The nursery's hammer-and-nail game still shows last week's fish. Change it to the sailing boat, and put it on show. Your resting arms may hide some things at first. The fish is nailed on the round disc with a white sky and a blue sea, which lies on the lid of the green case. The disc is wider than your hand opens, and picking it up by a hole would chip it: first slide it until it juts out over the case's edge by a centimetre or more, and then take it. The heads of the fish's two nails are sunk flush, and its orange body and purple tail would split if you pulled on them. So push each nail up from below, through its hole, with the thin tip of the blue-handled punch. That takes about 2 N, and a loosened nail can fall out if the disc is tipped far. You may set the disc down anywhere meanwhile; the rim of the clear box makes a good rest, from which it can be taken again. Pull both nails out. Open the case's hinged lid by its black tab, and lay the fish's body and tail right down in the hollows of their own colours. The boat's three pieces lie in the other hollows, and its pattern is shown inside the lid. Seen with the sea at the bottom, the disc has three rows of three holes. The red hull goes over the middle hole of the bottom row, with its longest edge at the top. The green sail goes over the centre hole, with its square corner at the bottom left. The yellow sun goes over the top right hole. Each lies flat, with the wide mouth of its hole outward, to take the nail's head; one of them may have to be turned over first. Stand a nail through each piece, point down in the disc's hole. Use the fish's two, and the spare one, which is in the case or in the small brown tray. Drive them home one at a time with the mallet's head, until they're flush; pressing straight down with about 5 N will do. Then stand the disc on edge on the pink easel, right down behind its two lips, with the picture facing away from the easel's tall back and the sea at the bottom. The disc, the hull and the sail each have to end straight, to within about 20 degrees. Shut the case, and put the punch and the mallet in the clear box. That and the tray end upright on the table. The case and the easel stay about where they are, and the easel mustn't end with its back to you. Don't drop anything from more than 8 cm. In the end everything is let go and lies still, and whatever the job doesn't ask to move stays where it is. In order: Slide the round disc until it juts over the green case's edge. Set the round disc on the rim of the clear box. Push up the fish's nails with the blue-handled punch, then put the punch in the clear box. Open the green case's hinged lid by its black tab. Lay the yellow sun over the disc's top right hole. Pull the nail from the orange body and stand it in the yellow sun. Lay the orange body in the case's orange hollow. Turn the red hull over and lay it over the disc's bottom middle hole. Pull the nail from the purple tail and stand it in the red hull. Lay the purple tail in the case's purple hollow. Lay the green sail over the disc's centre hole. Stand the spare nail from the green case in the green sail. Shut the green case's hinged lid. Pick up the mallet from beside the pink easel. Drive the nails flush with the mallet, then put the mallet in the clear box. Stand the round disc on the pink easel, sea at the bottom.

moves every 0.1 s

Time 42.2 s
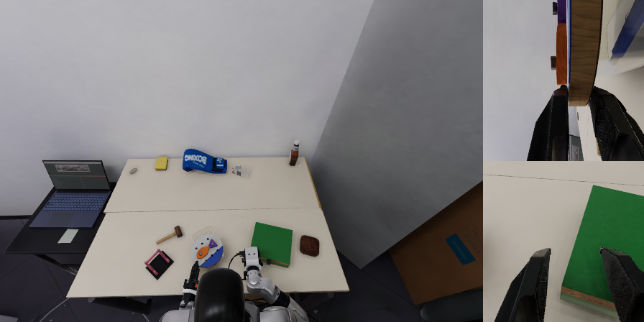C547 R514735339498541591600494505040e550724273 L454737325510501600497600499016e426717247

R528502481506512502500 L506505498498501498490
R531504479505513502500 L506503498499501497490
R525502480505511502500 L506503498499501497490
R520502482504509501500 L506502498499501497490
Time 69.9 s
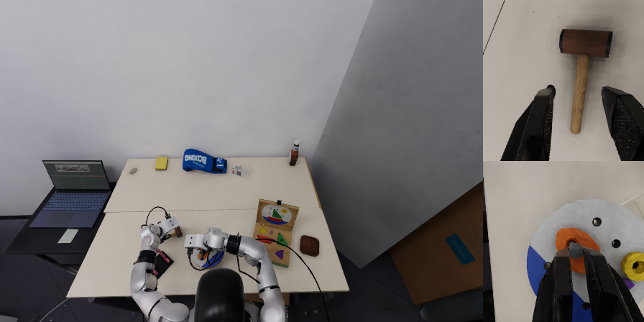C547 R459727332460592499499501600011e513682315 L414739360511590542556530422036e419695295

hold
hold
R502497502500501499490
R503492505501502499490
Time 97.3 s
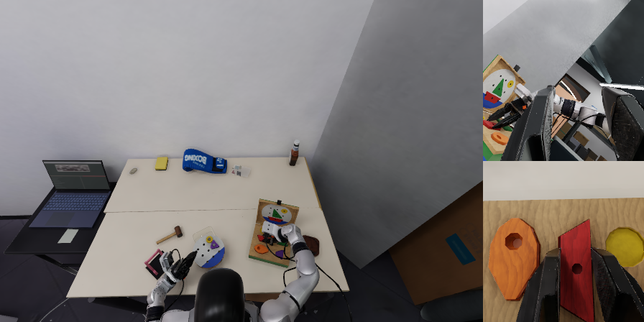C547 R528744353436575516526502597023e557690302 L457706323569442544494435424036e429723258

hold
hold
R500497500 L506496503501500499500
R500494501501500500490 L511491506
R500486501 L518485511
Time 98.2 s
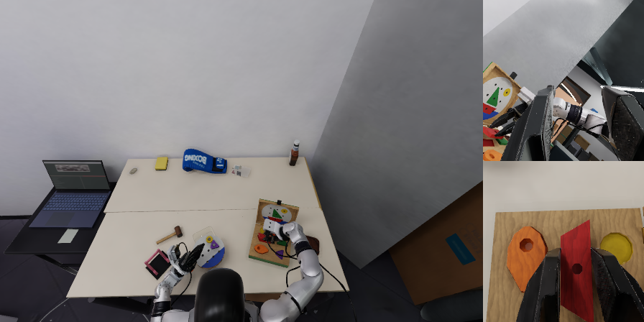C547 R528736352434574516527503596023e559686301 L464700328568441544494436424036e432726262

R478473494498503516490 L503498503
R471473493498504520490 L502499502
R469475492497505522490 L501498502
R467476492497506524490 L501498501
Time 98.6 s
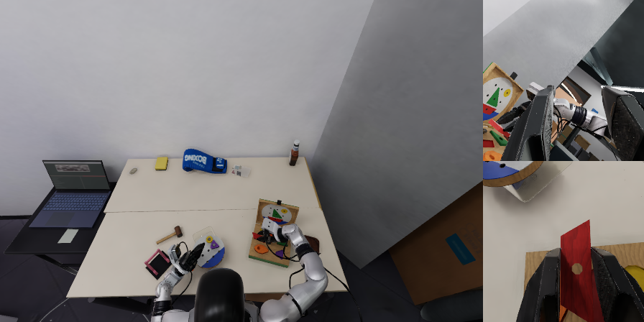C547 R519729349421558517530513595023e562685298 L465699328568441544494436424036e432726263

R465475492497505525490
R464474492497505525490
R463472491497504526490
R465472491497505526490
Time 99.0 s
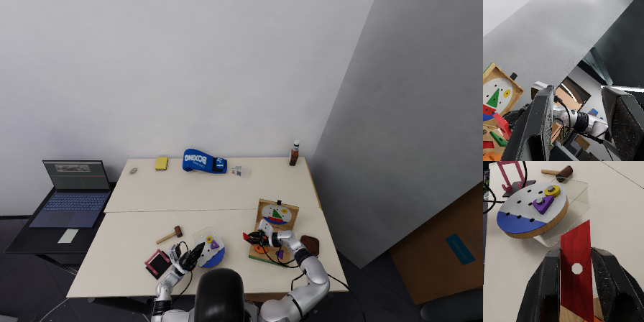C547 R507723346409536520531526591023e563688295 L465699329568441544494436423036e432726263

R466471492498505525490
R467470492498505525490
R468470491498505525490
R469470491497505525490
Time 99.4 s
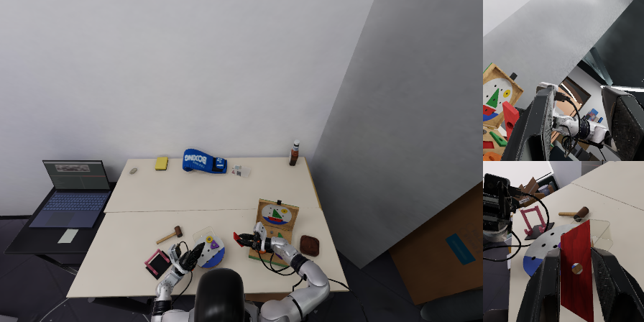C547 R497716342404511526528539588023e563692294 L465699328568441544494436423036e432726263

R469469491497506525490e497523496
R470470491496506525490e494527496
R471469490497505524490
R472467491498505524490
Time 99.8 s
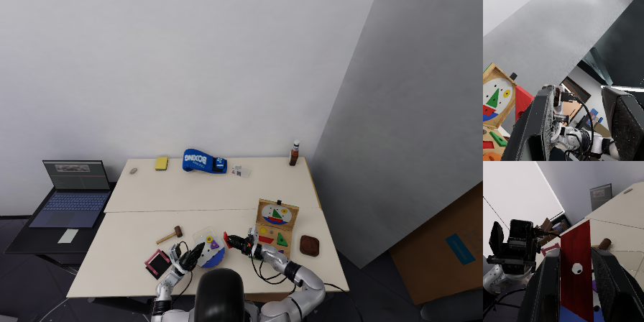C547 R486708339407486533522551583023e561701293 L465699328568441544494436423036e432726263

R472470489496505524490
R474473489496505522490
R478475490497505520490
R484481492498504515490e483523497
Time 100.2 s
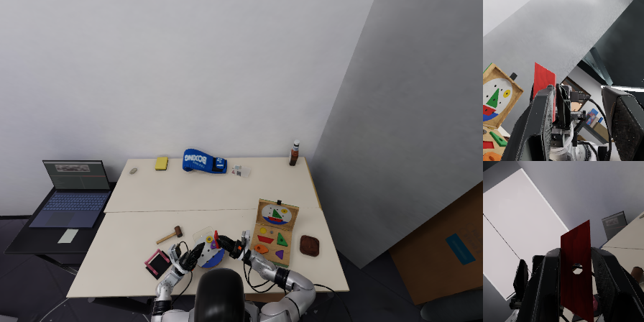C547 R477701336415466541513560579023e555710293 L465699328568441544494436423036e432726263

R487484492498503512490
R489485494500502510490
R490485494501502509490
R492488494500501508490
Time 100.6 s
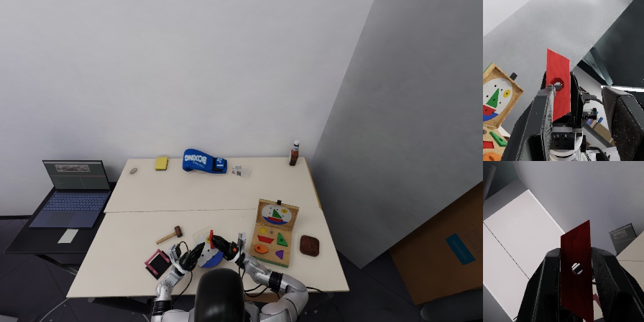C547 R474697335421457545509563577023e550715293 L465699328568441544494436423036e432726263

R493491495499501506490
R493491494500500506490
R494490493500500506490
R495490493501500505490
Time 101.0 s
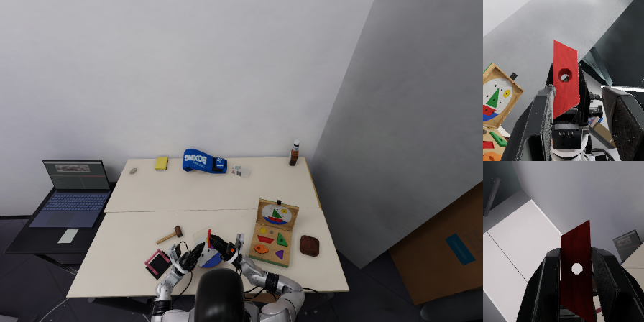C547 R472695335425453547507564576023e548717293 L465699328568441544494436423036e432726263

R496493494501500503490
R497494494
R497495494
R498496494
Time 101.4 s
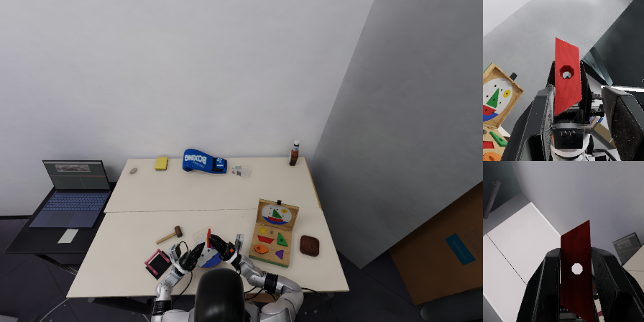C547 R472694335426452547507564576023e547718293 L465699328568441544494436423036e432726263

R498496494
R498496494
R498497495
R499498497
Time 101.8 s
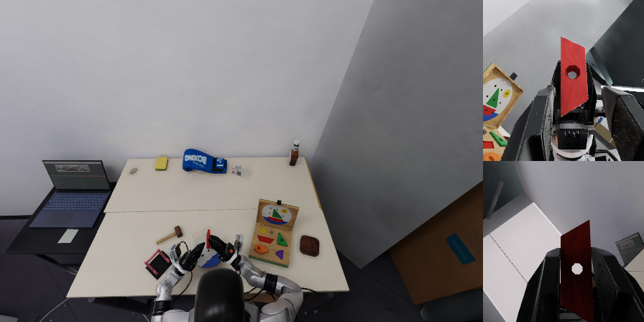C547 R471693334426451546506564577023e547718293 L465699328568441544494436423036e432726263

R499499498
hold
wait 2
L503498500
L506495500502501500500
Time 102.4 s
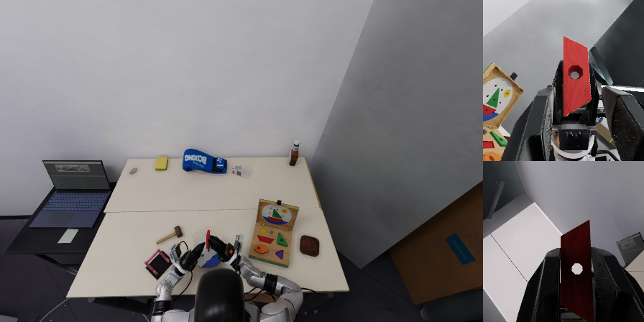C547 R471693333426451546505564577023e547718293 L465699329568441544495436423036e433726263

L508493501
L508493503
L507495504
L506495505500500501500
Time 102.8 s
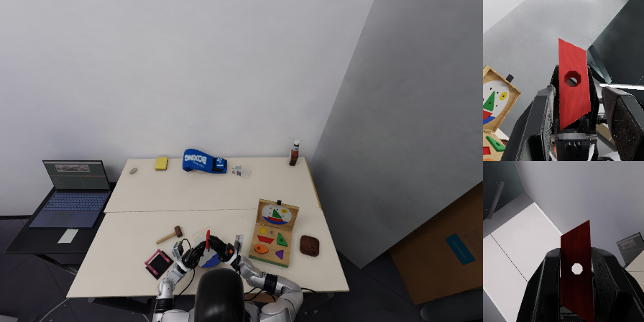C547 R471693333426451546505564577023e547718293 L468696330569441542494438422036e433726265

L504497504
L503499503
L501501501499500500464
L501501501499500500464
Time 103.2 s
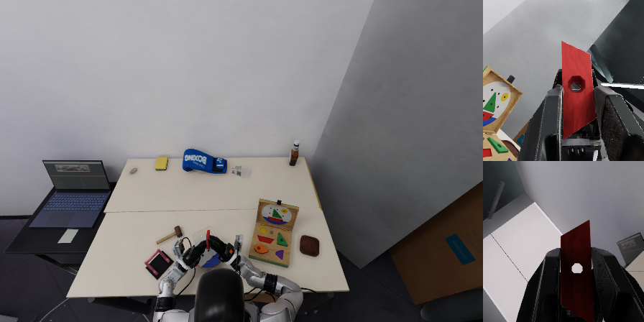C547 R471693333426451546505564577023e547718293 L469696331569442543495437422023e433726266

L500501500499500500477
L500501500499500500478
L500500500499500500478
hold
hold
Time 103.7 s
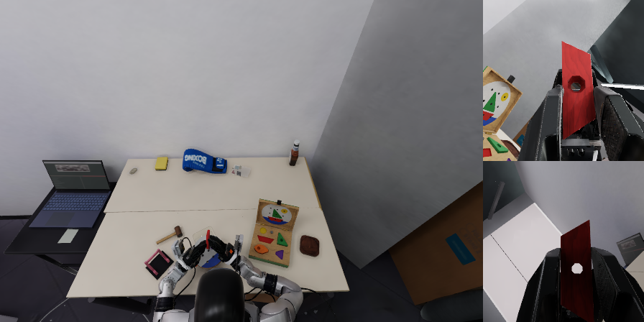C547 R471693333426451546505564577023e547718293 L469696331569442543495437423023e433726266

hold
hold
R500500501500500500514
R500500501500500500506
hold
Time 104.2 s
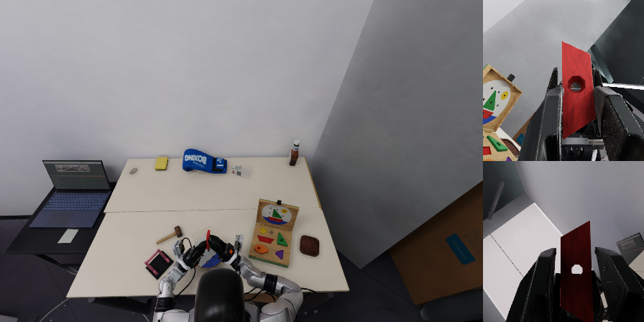C547 R471693333426451546506564577031e547718293 L469696331569442543495436423023e433726266

hold
hold
hold
hold
R500499500500500500504
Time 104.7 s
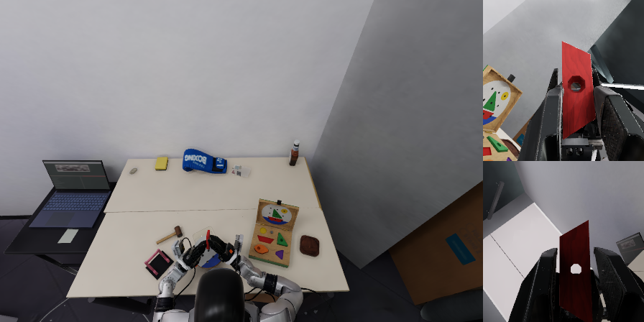C547 R471693333426451546505564577030e547718293 L469696331569442543495437423023e433726266

hold
hold
hold
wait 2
R500500500500500500505
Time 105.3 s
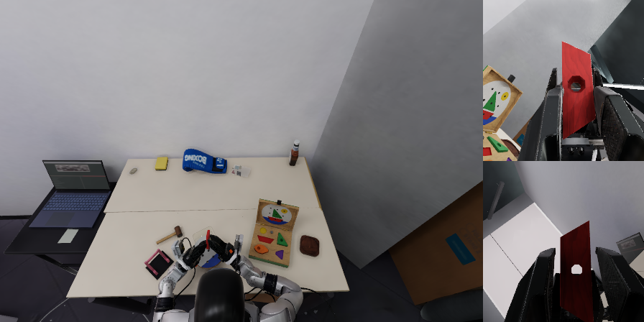C547 R471693333426451546505564577034e547718293 L469696331569442543495437423023e433726266

R501501500500500500505
R501502499
R501502498
R505504496 L500502500
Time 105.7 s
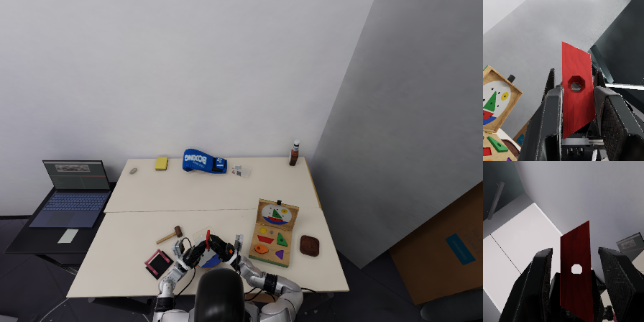C547 R471693333426451546505564577037e547718292 L469696331569442543495437423023e433726266

R510507494 L499503501
R516509493501500498500 L497503500500499501490
R519510492502500497500 L497504499
R519514497503500492500 L497505497500499505490
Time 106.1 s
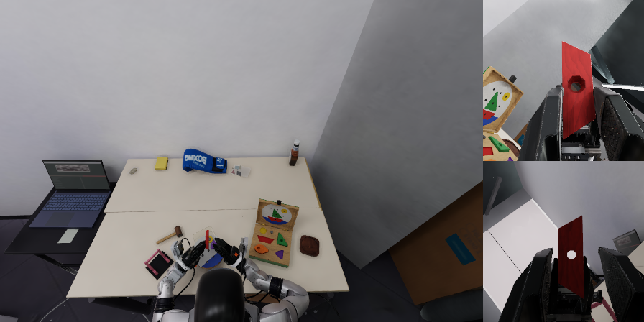C547 R476697331424453546508563577037e552716289 L468697331569442544496436423023e433726265

R518517503502500487500 L498506496501500507490
R514520509502499482500 L500509498501500513490
R510521510501498479500 L502511499500500518490
R508521512501498478500 L504513500500499522490
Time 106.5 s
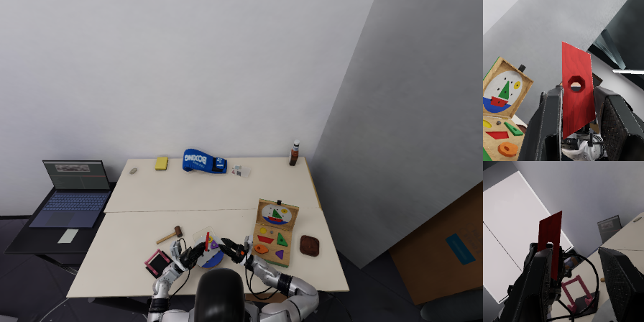C547 R481703334415469543520557580037e559709289 L467699330577453543506437422023e429724265

R509523513501498477500 L505513501500498523490
R509523515501499477500 L504514502500498523490
R510523516501499477500 L504515502499498523490
R510523515501500477505 L503516503499498524490
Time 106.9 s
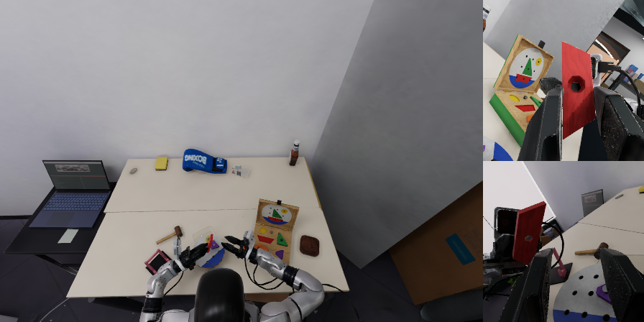C547 R484709338408492539531547582038e561701292 L469703330586476545523441423023e424720265

R511524516501500476505 L503515502499498524490
R510524515501500476500 L503516502499499524490
R510524516502500476500 L503516502499499523490
R510524515501500476500 L502517503499498523490
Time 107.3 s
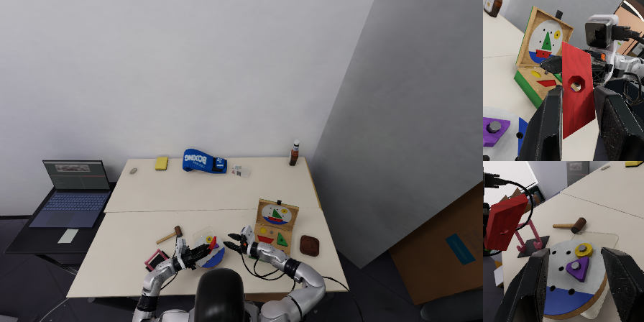C547 R486716342409516537541535584041e561696295 L470708330589501545539449424023e419716267

R511523516502499476500 L502517502499498524490
R512523516502500476500 L501517502500498524490
R513523517502500476500e493494510 L499517502500498524490
R513522516502501476500 L498518502500498524490
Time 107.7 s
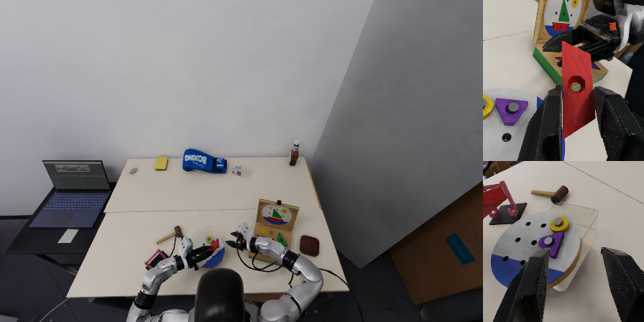C547 R488723346415540535546521587041e559692299 L471713330585525546552461424023e416711270

R514520518503501476500 L498518502500497524490
R514516519504501477500 L497518502500497524490
R514517517502501478500 L498517501499498523490
R513514513501502484500 L497517500499498523490
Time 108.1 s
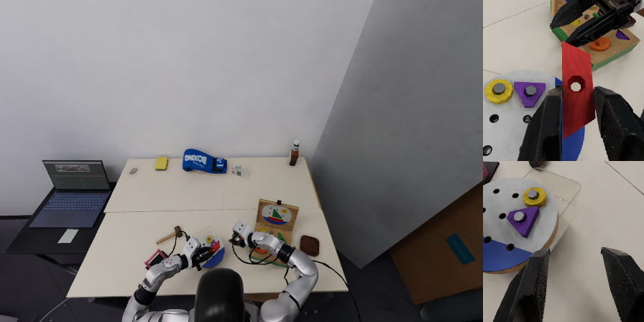C547 R491728350427559535547506588041e556690303 L471718331574547548562479425023e414707275

R512510510501502489500 L498517499499498522490
R509504507501502494500 L496520497499498521490
R506500507501502497500 L496521497498498518490
R504498506 L495518498498498513490
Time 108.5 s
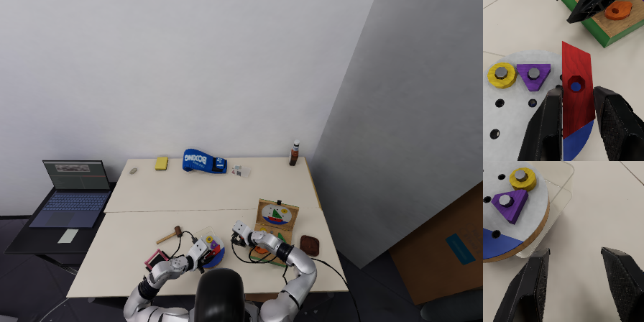C547 R493731351432564535547503588041e555689305 L471724329561563548566493425023e415705281

R503497506 L496514500499498508490
R502497506 L496511501500498505490
R502497506 L496509503501498505490
R502497504 L495509505501497505490
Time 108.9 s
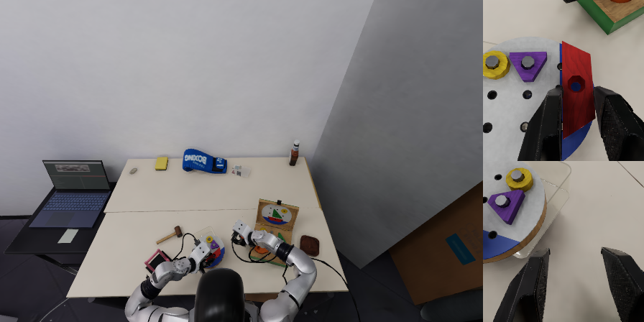C547 R493730351433565536548502588041e555689305 L472727328558567546566496425023e415705281

R501498503 L495508505501497504490
R501498502 L494506507502497503490
R501498502 L493505509502497502490
L494503508502498501490
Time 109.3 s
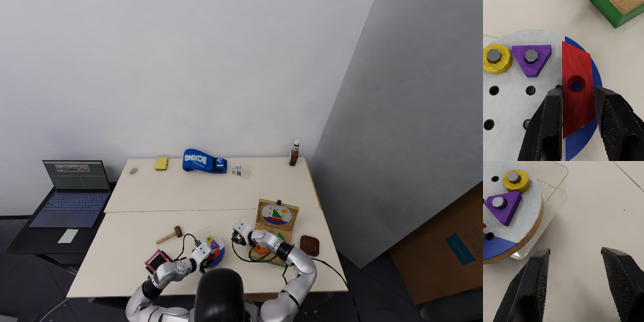C547 R494730352433564537549502587041e555689305 L471730329555568548567498425023e416706281

L495501506
L495501506501497501490
L495500505501497501490
L496500505
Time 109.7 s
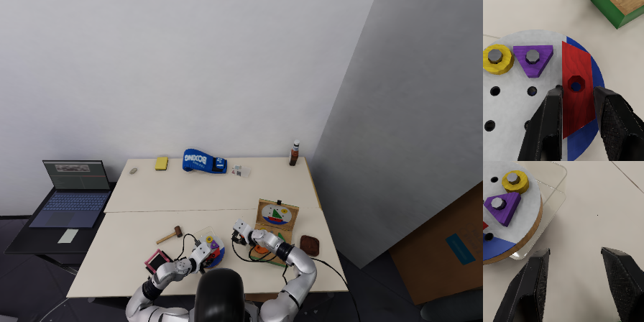C547 R494730352433564537549501587041e555688305 L471730329555568548567498426023e416706281

L496500504
L496500504
L497499503
L498500503
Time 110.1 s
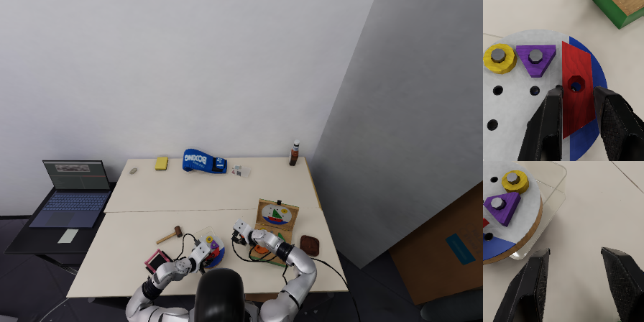C547 R494730352433564537549502587041e555688305 L470730330555568549568498426023e416706281

L499500502
hold
hold
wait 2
L500504499499501500490
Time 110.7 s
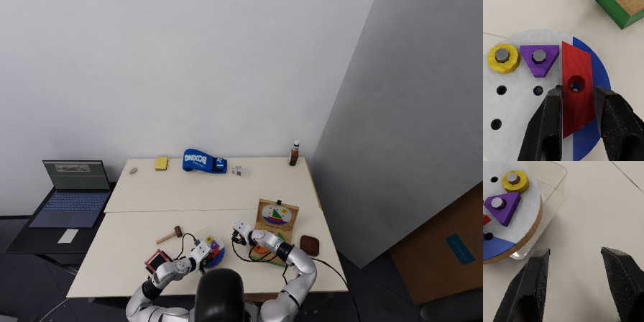C547 R494730352433564537549502587041e555688305 L470730330554568550568499427023e416707281

L499507498
L498508498498501501490
L500508499499502500490
L501508499
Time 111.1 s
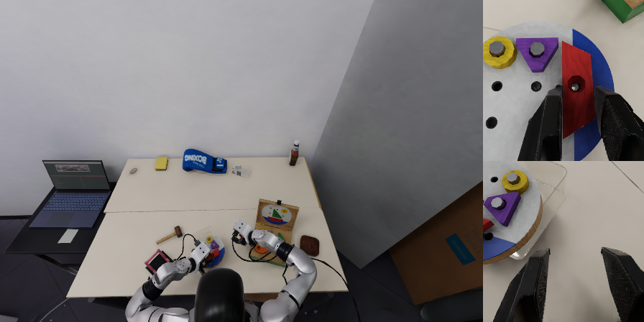C547 R494730352433564537549502587041e555688305 L469732330554569548567498426023e416707280

L501507500501502500490
L501505500
L501502501502501500490
hold
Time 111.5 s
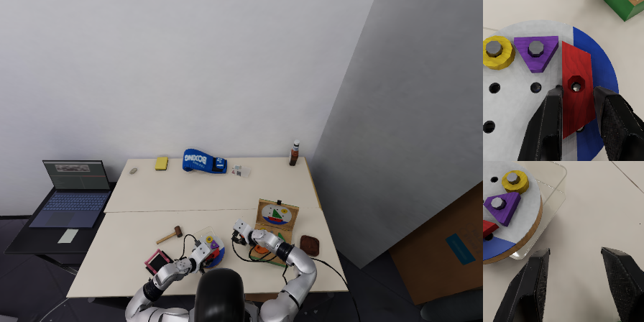C547 R494730352433564537549502587041e555688305 L469734330555568548566500425023e416707280

hold
hold
hold
hold
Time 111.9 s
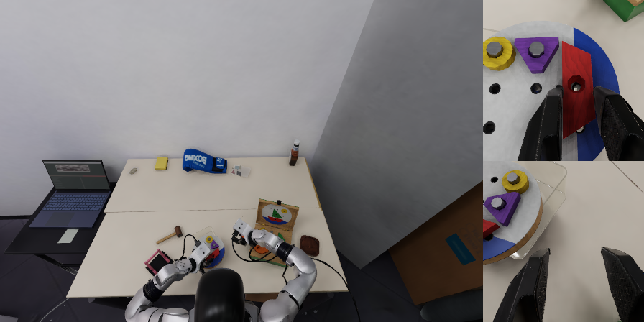C547 R494730352433564537549502587041e555688305 L470734330555568548566500425023e415707279

hold
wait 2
L500502499
L500503498499501500490
L500502498
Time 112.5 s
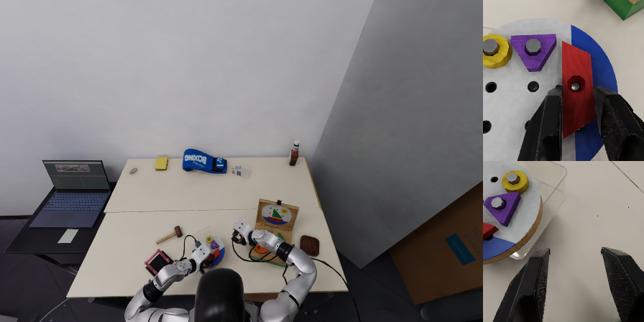C547 R494730352433564537549502587041e555688305 L470734330555568548566500425023e415707279

L500501499
L500501500
L500500501
hold
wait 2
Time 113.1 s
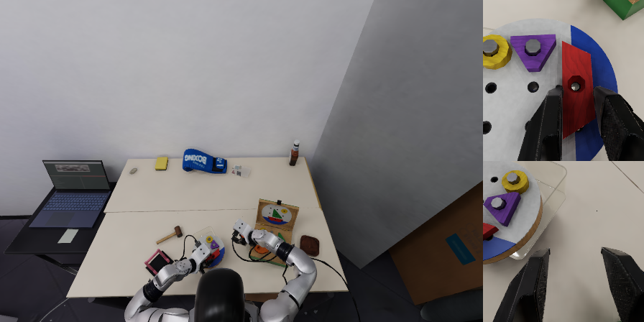C547 R494730352433564537549502587041e555688305 L470734330555568548565500424023e415707279

hold
L500500500501500500514
L500500500501500500513
L501500500501500500511
hold
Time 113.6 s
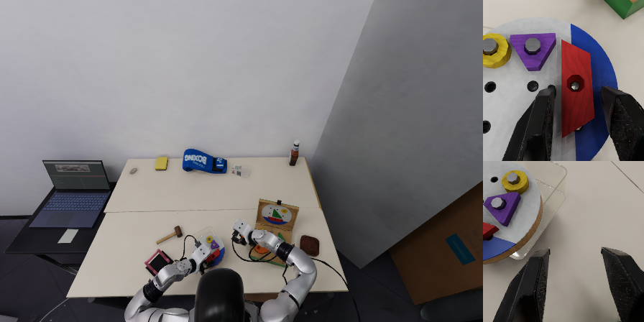C547 R494730352433564537549502587041e555688305 L470734330555568547565499424035e415707279

hold
hold
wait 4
L499496501
L498493503501500500500
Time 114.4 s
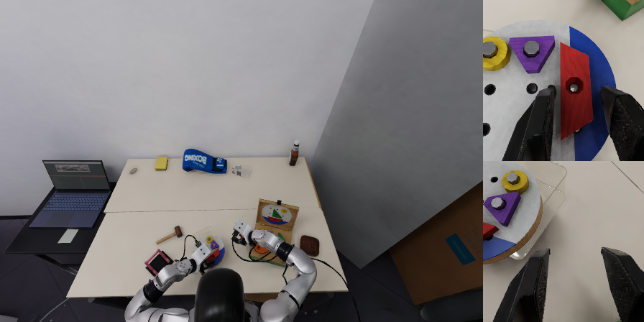C547 R494730352433564537549502587041e555688305 L470734330556568548565500424035e415707279

L498487502500500501500
L499484500498501501500
L499481501498505500500
L499482504498508500500
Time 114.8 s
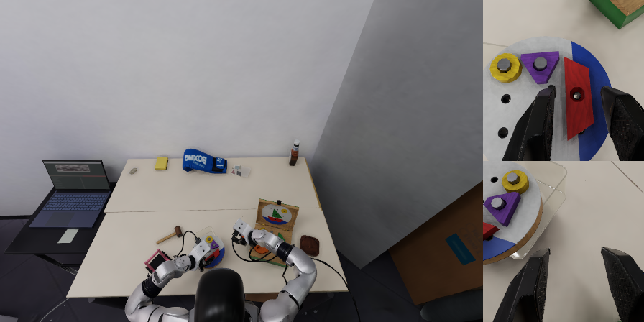C547 R494730352433564537549502587041e555688305 L470728331557568546562501422035e415704283

L498486511498513500494
L499490516499516500494
L499496518499519500492
L502498518499521499495
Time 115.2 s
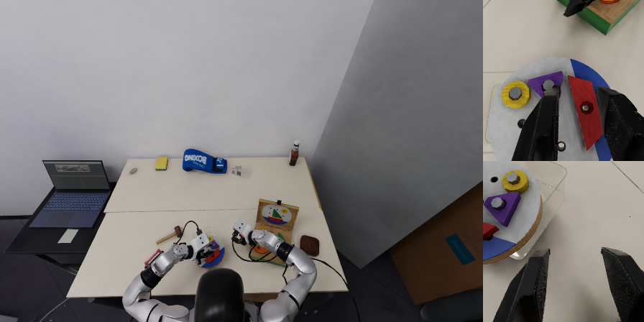C547 R494730352433564537549502587041e555688305 L471724336566568532544499410027e415698288

L500501513499514499500
L498503512499512500500
L499502510499512500500
L499499513501512501500
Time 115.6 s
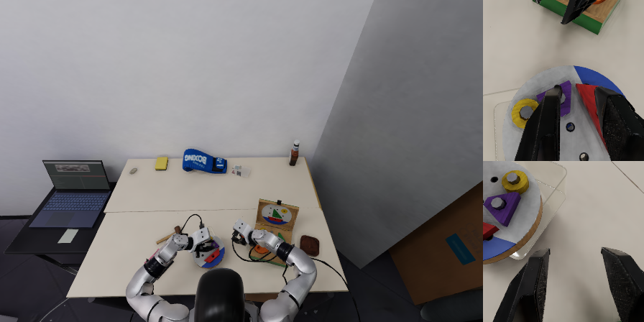C547 R494730352433564537549502587041e555688305 L472724339571567519528498404025e416696292

L498500509500507501500
L497502507500505500500
L498503506500505500500
L498504507500506500500
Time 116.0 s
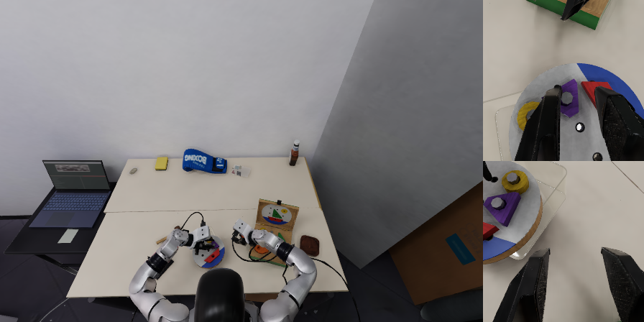C547 R494730352433564537549502587041e555688305 L472726341572568512520497402025e418696295

L499502507500505500500
L498501506501503500500
L498499506503502500500
L498497505
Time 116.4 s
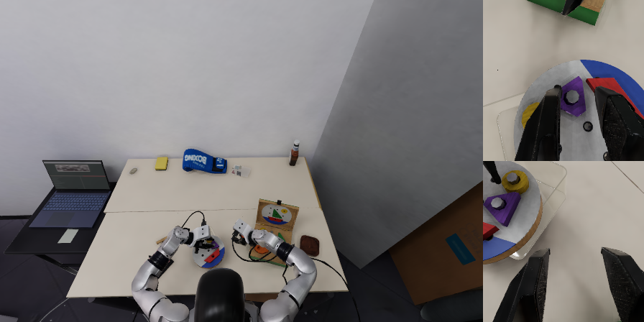C547 R494730352433564537549502587041e555688305 L471728342572568510516497401025e419696296

L499497504
L499497503
L499497503
L500497503
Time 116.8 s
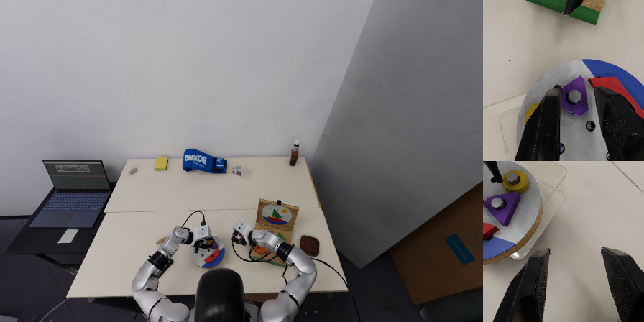C547 R494730352433564537549502587041e555688305 L471728342572568510515498401025e419696296

L500497502
L500497502
L500496502
L500497502
L500498501
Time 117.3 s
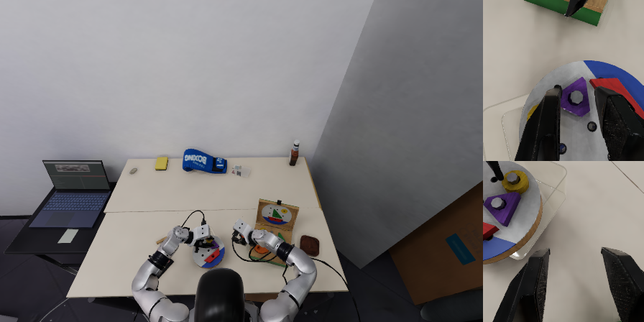C547 R494730352433564537549502587041e555688305 L471727343573568510515499401025e419696296

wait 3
L500504499499500499500
L500508498498500499500
L500508498
L500508498
